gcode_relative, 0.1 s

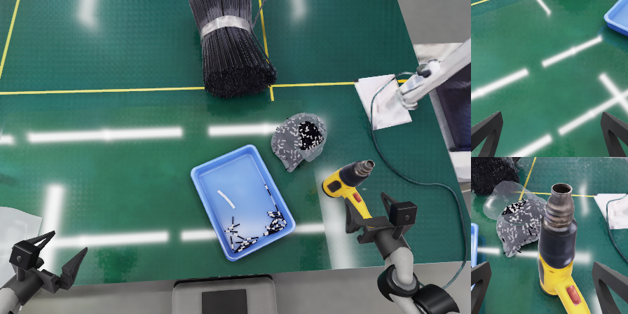R 422 -364 221, 91 6 -40, 7 -100 0, 89. L 378 355 168, 72 -38 -58, -49 -87 -2, 88. Camera 340 -22 852, 32 -6 -95, -8 -100 3

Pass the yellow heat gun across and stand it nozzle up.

T1 G91 G1 X-0.7 Y-3.7 Z-4.0 A-0.2 B0.0 C-0.5 S90.0
T2 G91 G1 X0.0 Y0.0 Z0.0 A0.0 B0.0 C0.0 S89.6
